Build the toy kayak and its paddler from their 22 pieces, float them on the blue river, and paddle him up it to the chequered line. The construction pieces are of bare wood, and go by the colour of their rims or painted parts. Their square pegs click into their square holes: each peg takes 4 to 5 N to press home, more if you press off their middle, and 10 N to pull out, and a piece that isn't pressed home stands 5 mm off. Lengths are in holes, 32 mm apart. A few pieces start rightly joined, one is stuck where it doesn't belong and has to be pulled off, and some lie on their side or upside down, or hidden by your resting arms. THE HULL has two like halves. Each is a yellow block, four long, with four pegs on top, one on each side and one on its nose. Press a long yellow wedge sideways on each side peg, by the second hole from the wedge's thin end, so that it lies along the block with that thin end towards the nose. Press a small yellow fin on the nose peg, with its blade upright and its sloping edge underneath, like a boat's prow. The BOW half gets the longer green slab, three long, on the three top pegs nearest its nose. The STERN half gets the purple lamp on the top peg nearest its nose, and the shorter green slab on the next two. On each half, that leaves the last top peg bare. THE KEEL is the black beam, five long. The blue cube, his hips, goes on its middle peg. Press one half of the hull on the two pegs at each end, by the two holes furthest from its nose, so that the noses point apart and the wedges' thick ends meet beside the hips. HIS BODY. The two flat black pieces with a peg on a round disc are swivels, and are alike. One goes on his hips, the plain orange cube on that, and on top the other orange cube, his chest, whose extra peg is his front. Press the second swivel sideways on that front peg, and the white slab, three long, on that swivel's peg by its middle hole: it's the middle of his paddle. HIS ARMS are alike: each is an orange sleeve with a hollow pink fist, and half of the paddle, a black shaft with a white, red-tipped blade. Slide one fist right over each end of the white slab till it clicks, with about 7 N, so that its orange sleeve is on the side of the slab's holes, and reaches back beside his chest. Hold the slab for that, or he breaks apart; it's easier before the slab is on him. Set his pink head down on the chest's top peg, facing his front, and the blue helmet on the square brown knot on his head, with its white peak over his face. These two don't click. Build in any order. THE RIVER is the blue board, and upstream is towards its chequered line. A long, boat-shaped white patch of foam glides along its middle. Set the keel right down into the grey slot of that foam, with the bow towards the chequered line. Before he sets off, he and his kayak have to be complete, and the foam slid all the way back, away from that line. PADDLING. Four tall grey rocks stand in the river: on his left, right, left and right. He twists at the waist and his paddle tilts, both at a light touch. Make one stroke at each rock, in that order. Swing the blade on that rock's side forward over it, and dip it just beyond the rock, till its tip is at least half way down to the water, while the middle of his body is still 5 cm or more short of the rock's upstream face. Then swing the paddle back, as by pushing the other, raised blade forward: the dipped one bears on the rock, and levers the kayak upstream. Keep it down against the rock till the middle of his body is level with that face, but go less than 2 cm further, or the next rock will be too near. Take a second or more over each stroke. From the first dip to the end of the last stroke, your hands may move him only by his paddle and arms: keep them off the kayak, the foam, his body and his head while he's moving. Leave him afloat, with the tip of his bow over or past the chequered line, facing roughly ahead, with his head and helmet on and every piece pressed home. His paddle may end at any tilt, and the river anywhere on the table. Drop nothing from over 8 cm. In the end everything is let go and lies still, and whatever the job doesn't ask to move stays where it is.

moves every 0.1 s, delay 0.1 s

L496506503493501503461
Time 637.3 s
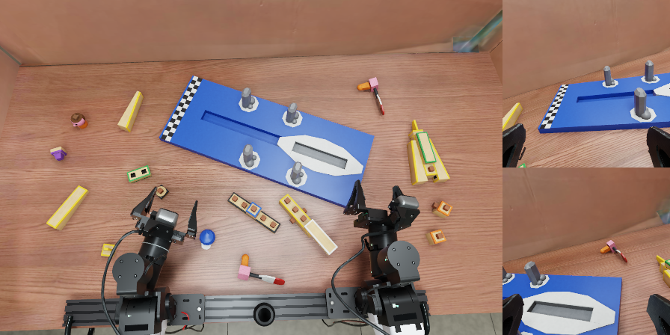C569 R572677308509506599598519490094 L458678304528505596594517472094

L493511506486502506461
L491512507481503508482
L493505507482506510500
L494503507484508510500
L494503508484508511500
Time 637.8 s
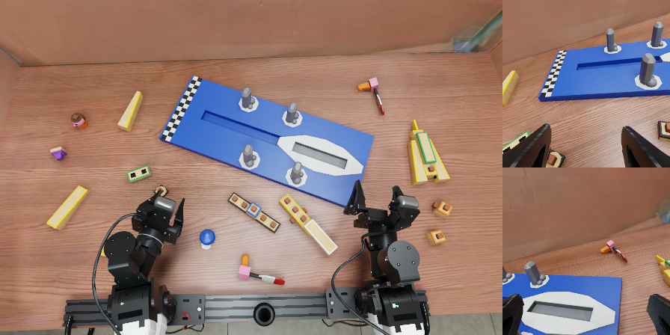C569 R572677308509506599598519490094 L453686306526536590593515467055

L493504509485508511500
L492503510485507511500
L490504511485507511500
L488504511485506512500
L485505513484505513500
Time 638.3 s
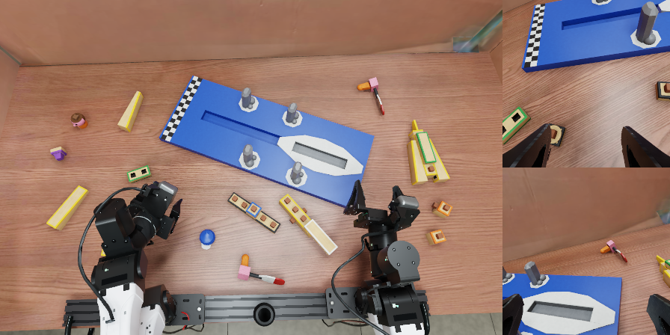C569 R572677308509506599598519490094 L450693308528566569587512453055

L483505513484504513500
L482506514484504513500
L483508513484504513500
L483507514484504514500
L484508514484504513500
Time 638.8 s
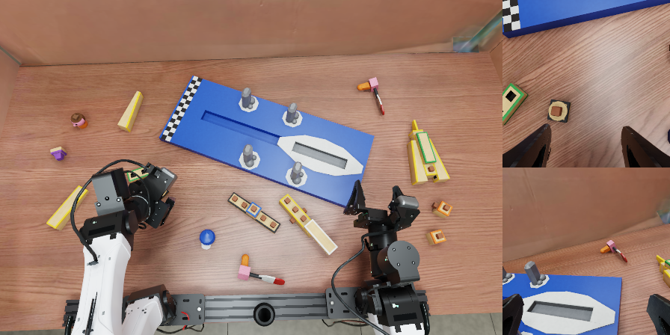C569 R572677308509506599598519490094 L445698310522586547584508446055

L484509514483504513500
L484510513482504513500
L484510513482504513500
L483511513482504513500
L483512513482504513500
